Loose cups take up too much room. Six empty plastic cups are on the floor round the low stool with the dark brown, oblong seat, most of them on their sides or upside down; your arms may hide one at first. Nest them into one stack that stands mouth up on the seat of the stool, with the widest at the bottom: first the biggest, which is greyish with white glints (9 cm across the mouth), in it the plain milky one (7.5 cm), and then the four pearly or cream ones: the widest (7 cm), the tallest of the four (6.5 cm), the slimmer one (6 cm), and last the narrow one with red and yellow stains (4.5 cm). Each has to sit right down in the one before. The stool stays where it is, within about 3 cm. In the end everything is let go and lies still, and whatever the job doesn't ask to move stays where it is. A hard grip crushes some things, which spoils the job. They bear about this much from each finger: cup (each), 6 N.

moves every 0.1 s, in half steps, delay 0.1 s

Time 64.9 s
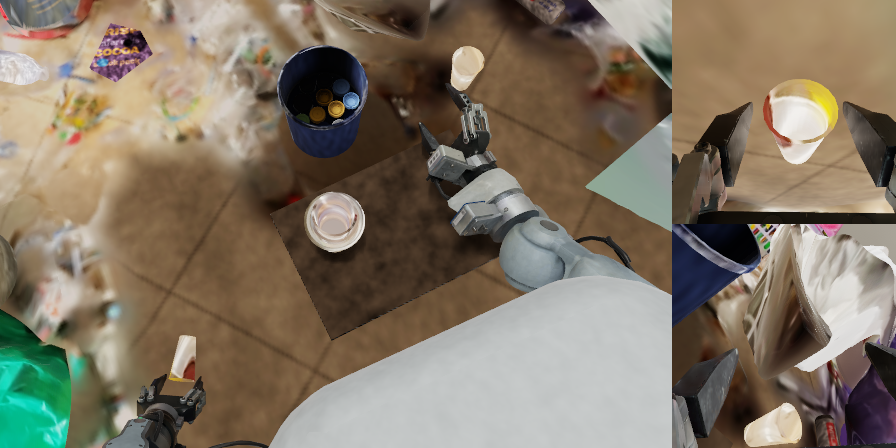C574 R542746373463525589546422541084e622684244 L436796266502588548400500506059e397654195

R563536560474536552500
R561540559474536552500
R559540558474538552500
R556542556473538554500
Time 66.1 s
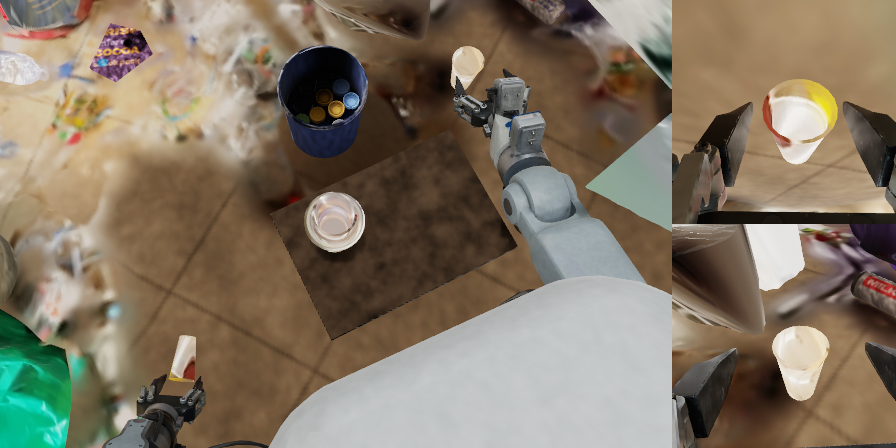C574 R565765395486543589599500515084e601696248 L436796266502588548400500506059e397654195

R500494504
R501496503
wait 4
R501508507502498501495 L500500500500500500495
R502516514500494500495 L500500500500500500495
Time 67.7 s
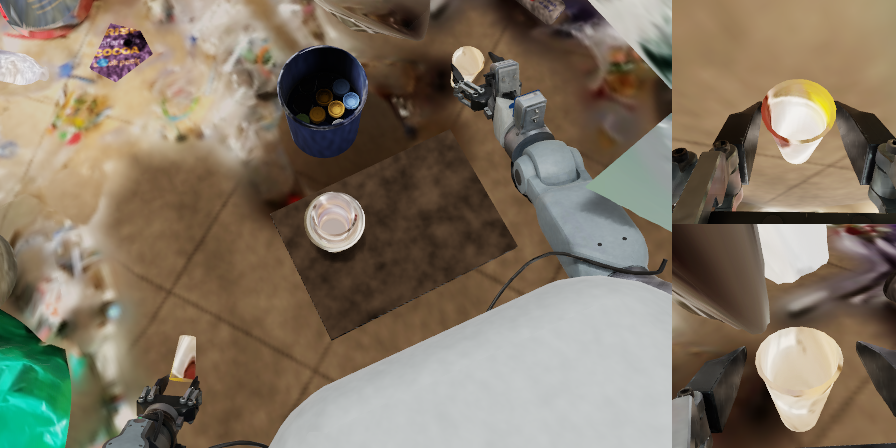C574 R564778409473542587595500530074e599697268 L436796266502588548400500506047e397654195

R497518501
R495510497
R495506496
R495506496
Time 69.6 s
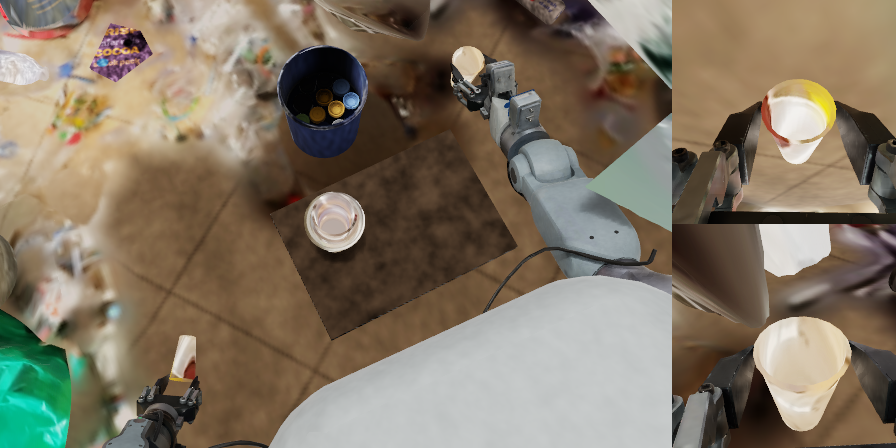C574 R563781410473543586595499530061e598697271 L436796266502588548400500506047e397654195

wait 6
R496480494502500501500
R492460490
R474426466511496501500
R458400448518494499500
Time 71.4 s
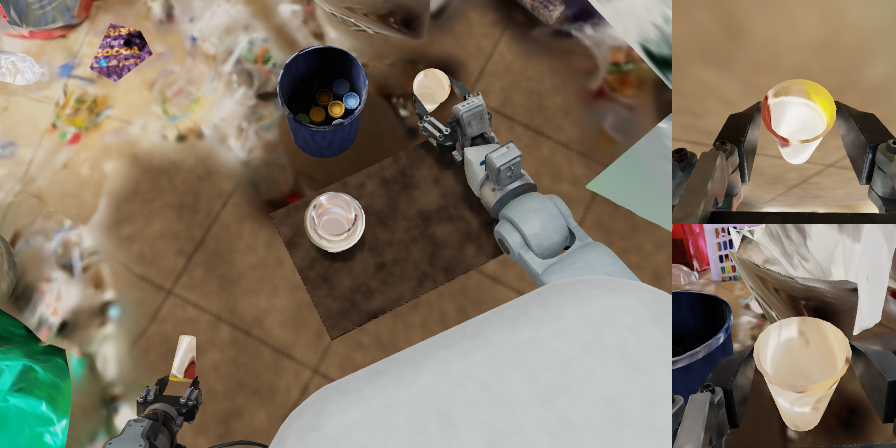C574 R538742376460532586589491544060e613689238 L436796266502588548400500506047e397654195

R436408418504480502500
R436410418502478501500
R435412415500474500500
R435408415500472500500
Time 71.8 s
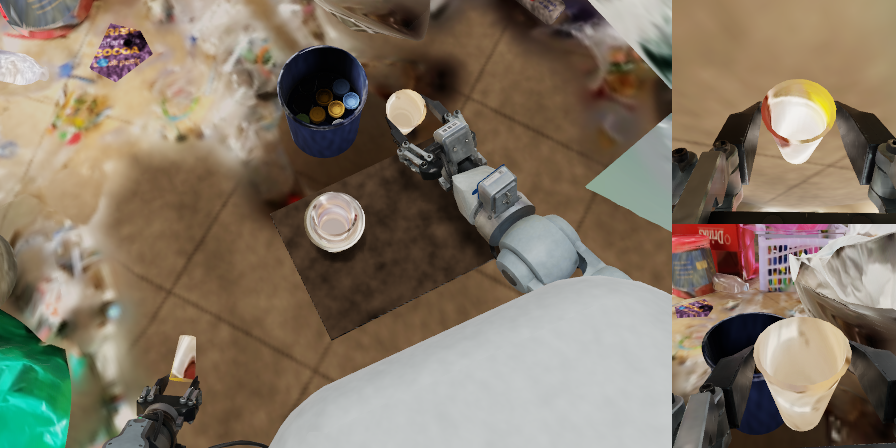C574 R525726359448532579582491557060e621681231 L436796266502588548400500506047e397654195

R435414415498466499500
R433418412496462498500
R436434409492458498500
R435446406488452497500
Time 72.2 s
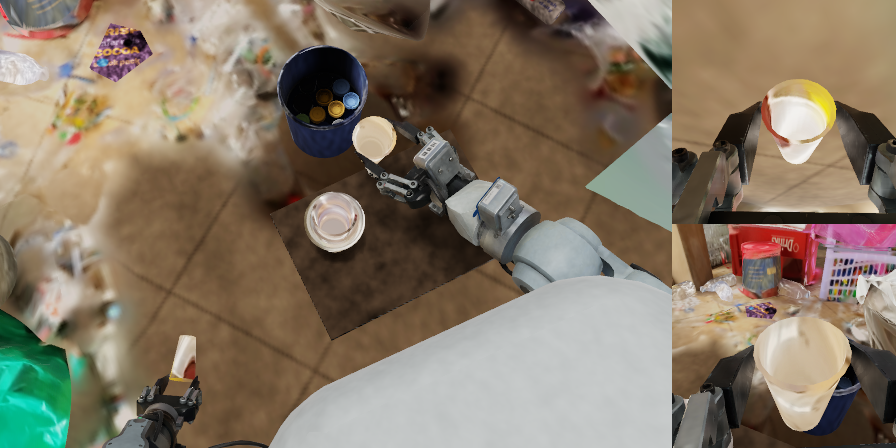C574 R512711341430535563564492576060e631673233 L436796266502588548400500506047e397654195

R444472415489452495500
R450488422488456497500
R468506446491470496500
R479508468496480498500
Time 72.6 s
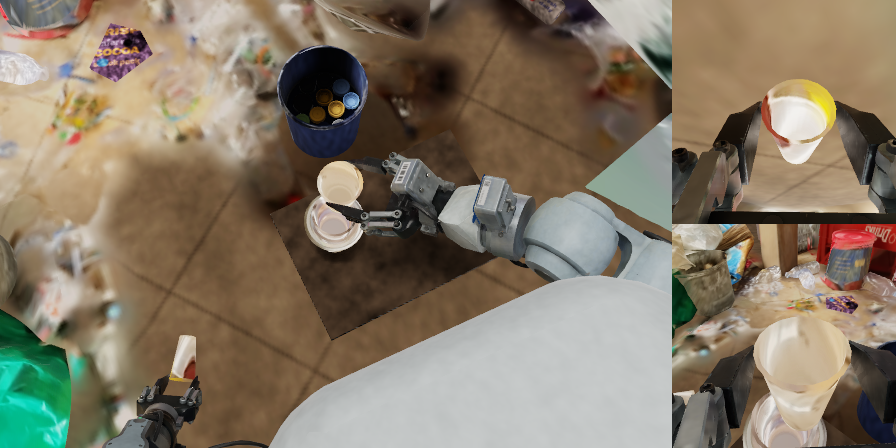C574 R501707323416542534537498593060e638669245 L436796266502588548400500506047e397654195

R491508485498490499500
R499502497
hold
hold
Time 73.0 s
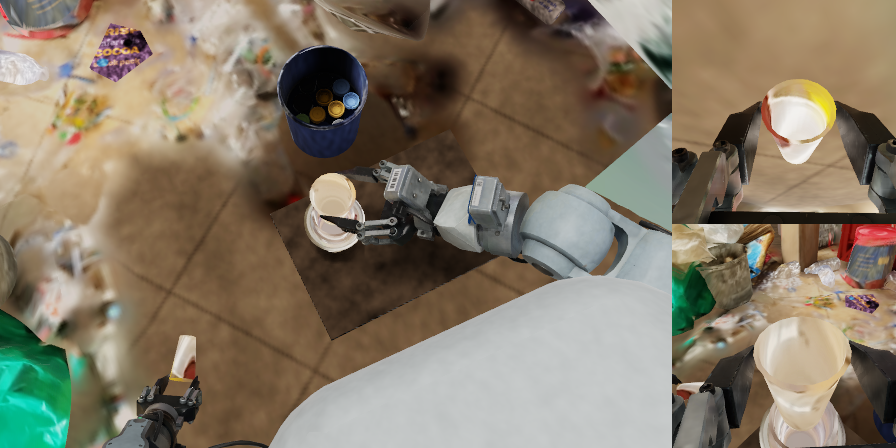C574 R499708321414543528531499595060e639668248 L436796266502588548400500506047e397654195

R501508498
R503520499
R503542499
R503556499
R503564499
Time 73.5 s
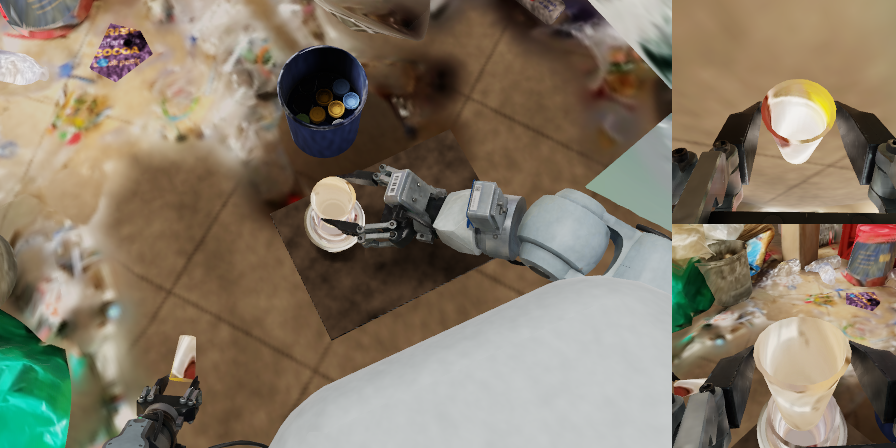C574 R499713320414542528531499595060e638669248 L436796266502588548400500506047e397654195

R504564502
R502560501
R502556501
R501540498
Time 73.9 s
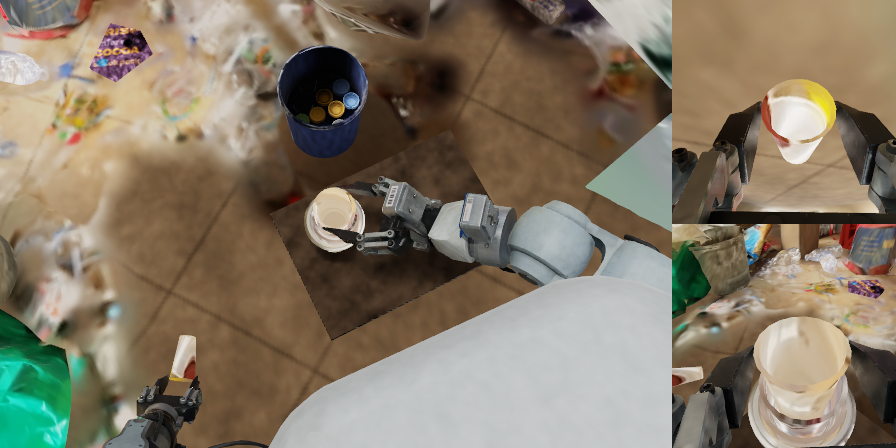C574 R500725321414543528531499595060e636672247 L436796266502588548400500506047e397654195

R503526499
R500510500
hold
hold
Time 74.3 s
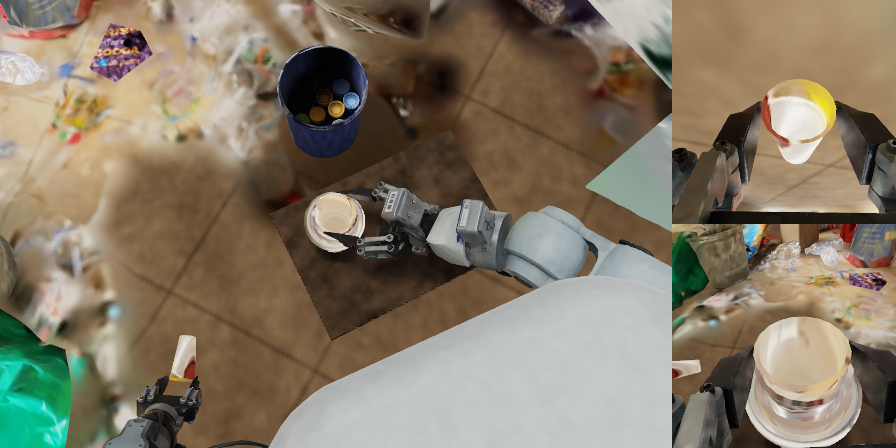C574 R500729321414543528531499595060e635673247 L436796266502588548400500506047e397654195

hold
R500500500498500499518 L504480502497496497500
R500500500498500499518 L506458505494492493500
R500498500500500500513 L522422523489474480500
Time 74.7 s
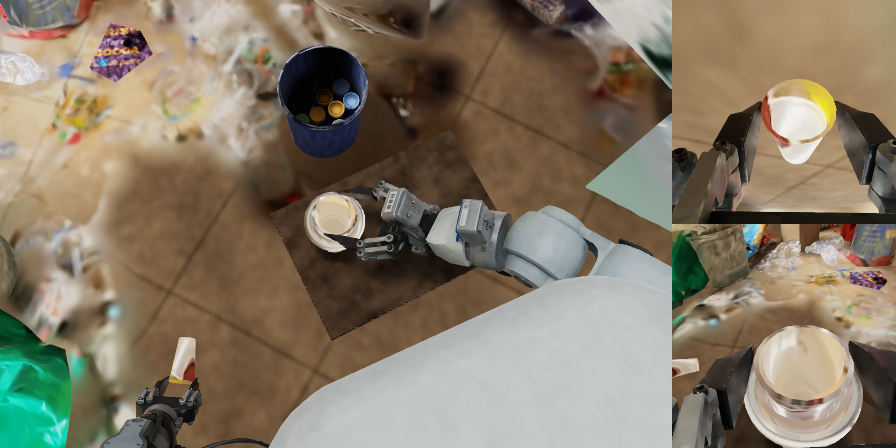C574 R500730320414543528531500595069e635673247 L436794265503589546400501503047e397652194

L541400536484458468500
R505488498 L555386554485456465500
R511478496 L561386554485458465500
R533478491499508502500 L561390554485460465500
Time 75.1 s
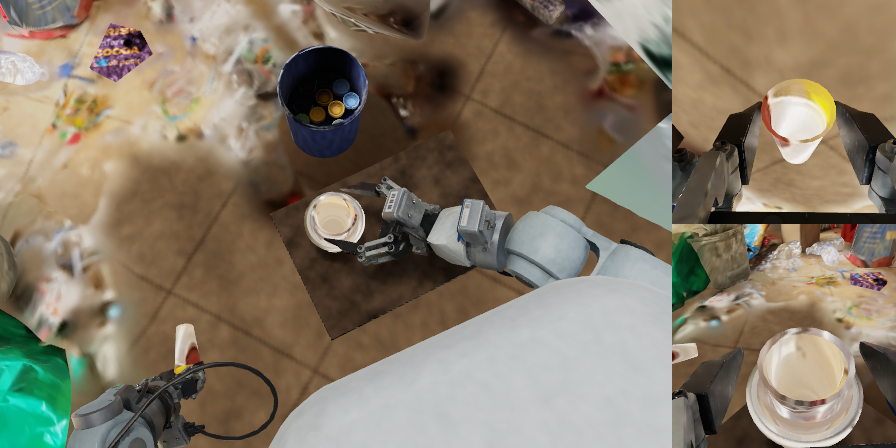C574 R500728320414543528531500595077e636672246 L443776270511593535406521472047e394644192

R551484486497514503500 L563392555485462465500
R560508484493514501500 L561394559485462466500
R564524490496514498500 L560396561485462466500
R568538496496514494500 L562396562485462465500
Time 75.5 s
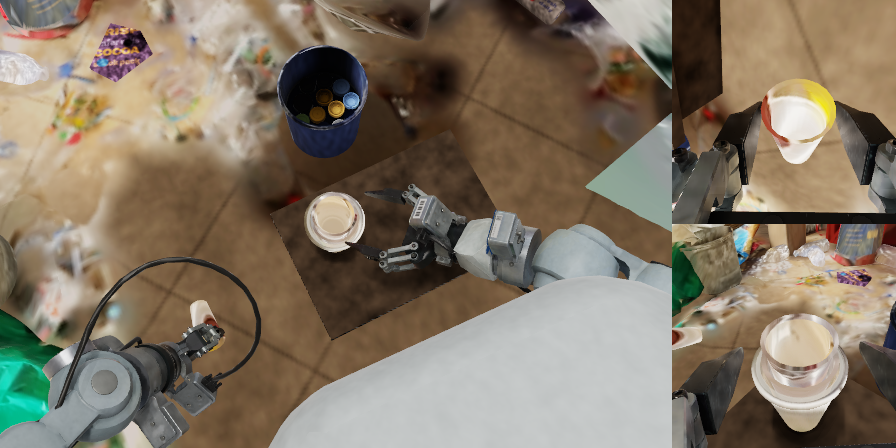C574 R510726318416542534539503592077e640664240 L456755279526593527428537441047e392641193

R569542499494514493500 L559398562485462466500e501520516
R570538501496516494500 L559400562483464466500e503528521
R571538499499516493500 L564402562484464464500
R565534497499514493500 L559408562481462465500
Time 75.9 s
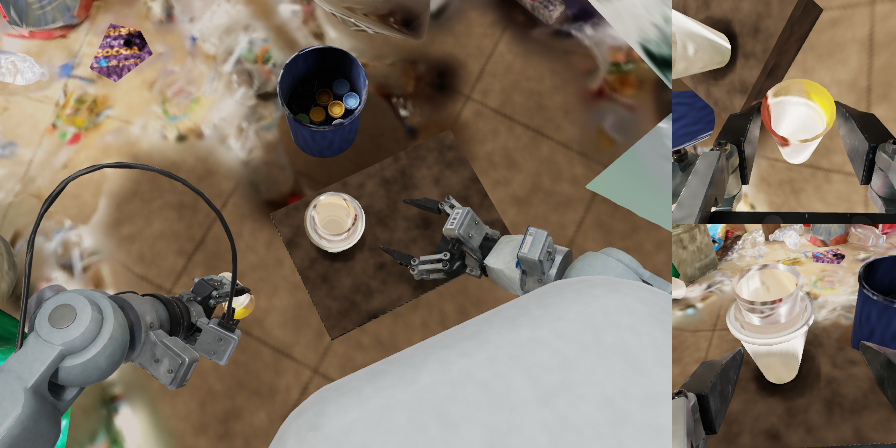C574 R523733317421546541548503588077e642657233 L470734290543587524459542419047e393644198

R562532500498514495500 L562410562479462464500
R544522500498510495500 L560416565478462461500
R531516499498508495500 L562424566478462461500
R515506500 L563442569476460462500
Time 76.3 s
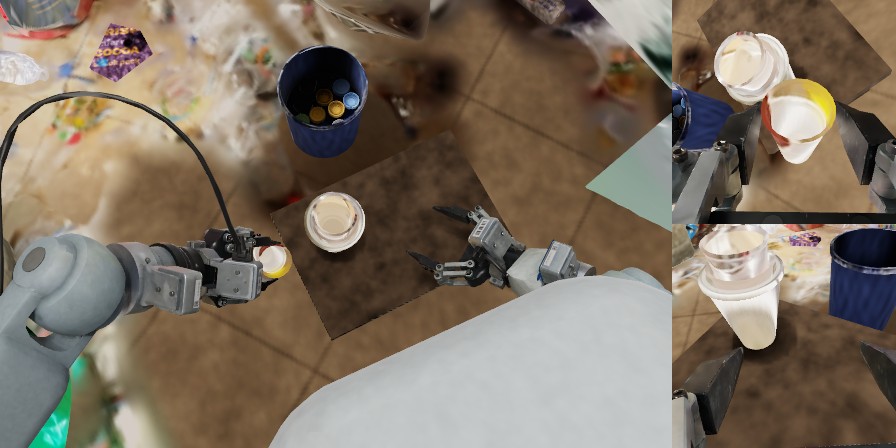C574 R533738317427549547555502584077e643653228 L485716302560576524496533406047e394651206

R504502500 L567456570473458459500
L562484566472460461500
L558508560472464465500e547576526
L541520541480476476500e539560516
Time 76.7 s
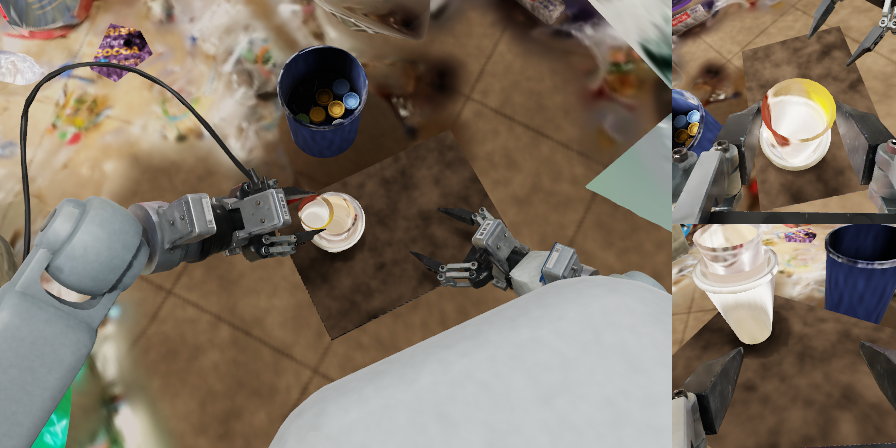C574 R534739317427549548556502583077e643652227 L499708316572562530531510405047e399662214

L526520525487484485500
L508514512494492495500
L504504502
hold
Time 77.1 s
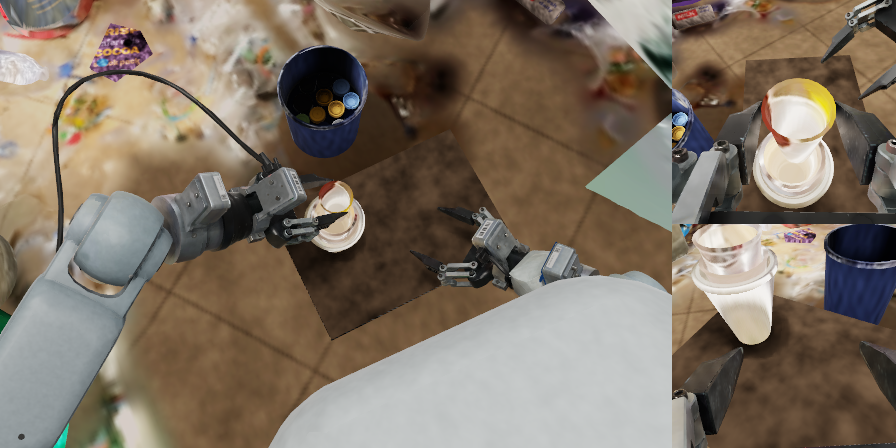C574 R534739317427549548556502583077e643652227 L503710320575558533540500408047e404669216

hold
L500514500
L497526501502498501500
L498552499501498503500
L502570496
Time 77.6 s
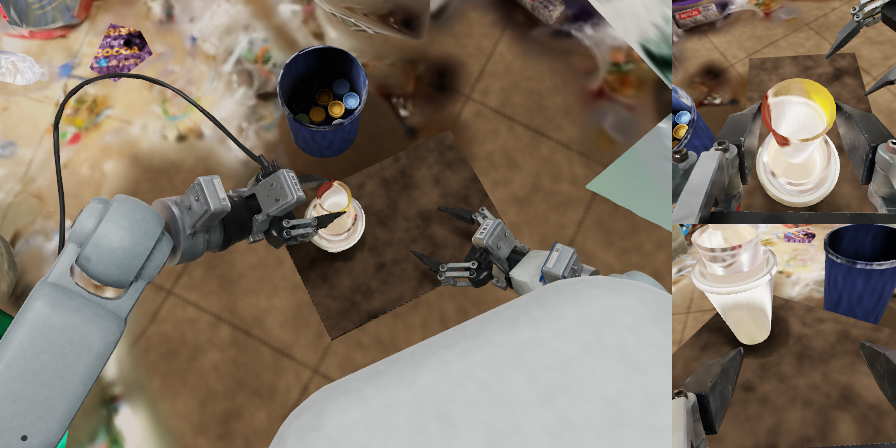C574 R534739317428549548556502583077e643652227 L503714321574558534541502409047e405670215

L502572496
L500568496
L499550497
L502534496
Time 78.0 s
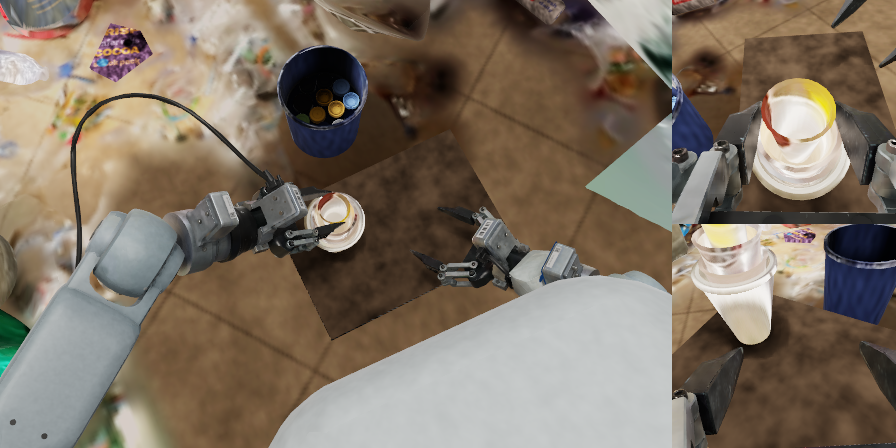C574 R534739317428549548556502583077e643652227 L503726321574558534541502409047e407673214

L503516499
L503508497
hold
hold
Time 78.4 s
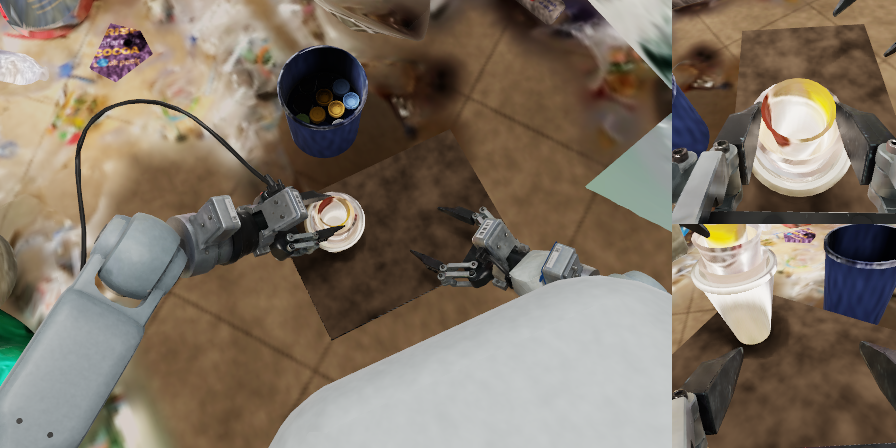C574 R534739317428549548556502583077e643652227 L503729321574558534541501409047e408673214

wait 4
L500500500502500501518
L500500500502500501518
L501498498500500500513
hold
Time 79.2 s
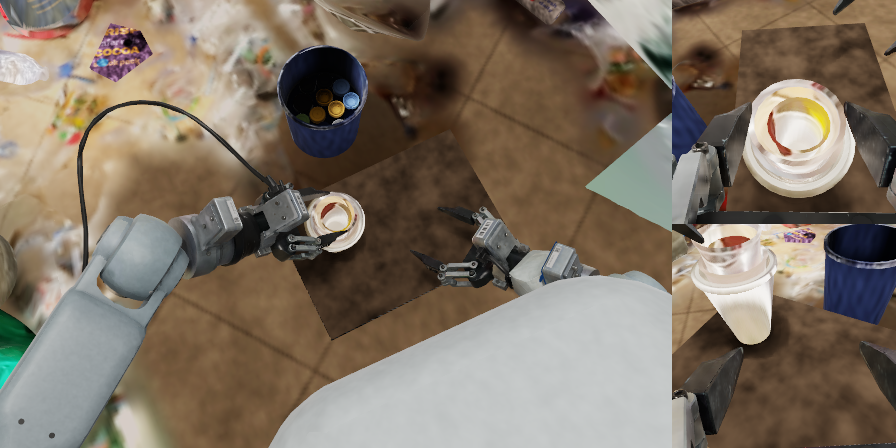C574 R534739317428549548556502583077e643652227 L503729321574558534541502409062e408673214

hold
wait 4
L490480498
L483460494
L471428491
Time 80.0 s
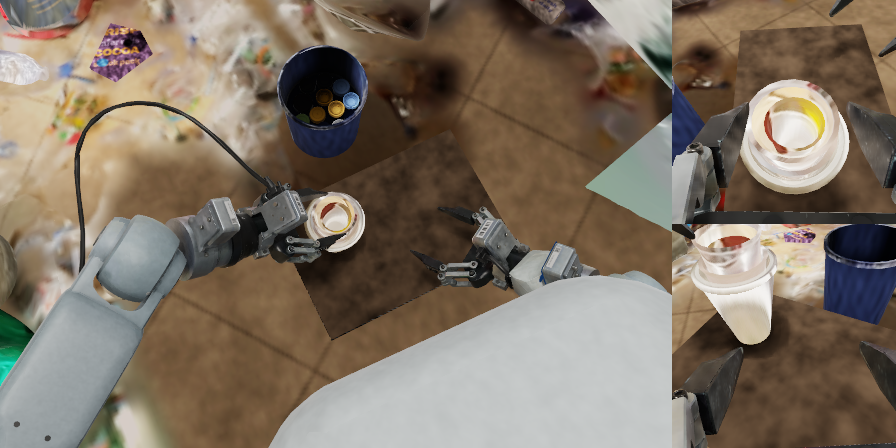C574 R534739317428549548556502583077e643652227 L502727320574559534541501409064e407672213

L465408486
L471424491
L484450497
L495478497
